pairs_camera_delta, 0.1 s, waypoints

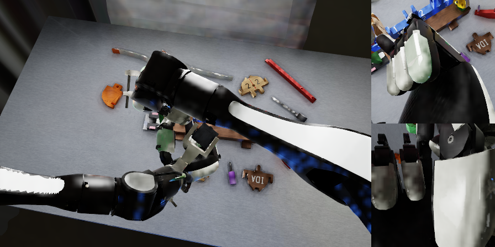R -5 -16 658, 37 68 63, 56 38 -74, 14, tips 39 93 67, 42 56 74, 24 77 -1, 40 74 -13, 55 71 -26. L -9 -8 660, -27 -76 59, 68 28 68, 35, tips 20 -101 84, 22 -43 89, 15 -74 13, 32 -73 3, 49 -72 -7. Camera 750, 0 -40 -92

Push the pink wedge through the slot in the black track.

R: position x=+0 y=+0 z=+0 rotation rx=+0.1 ry=-0.2 rz=-0.1 grip=-14 thumb thumb_x=+0 thumb_y=+0 thumb_z=+0 index index_x=+0 index_y=+0 index_z=+0 ring ring_x=+0 ring_y=+0 ring_z=+0 | L: position x=+3 y=-7 z=+1 rotation rx=-0.1 ry=+0.0 rz=-0.1 grip=-3 thumb thumb_x=+0 thumb_y=+0 thumb_z=+0 index index_x=+0 index_y=+0 index_z=+0 ring ring_x=+0 ring_y=+0 ring_z=+0
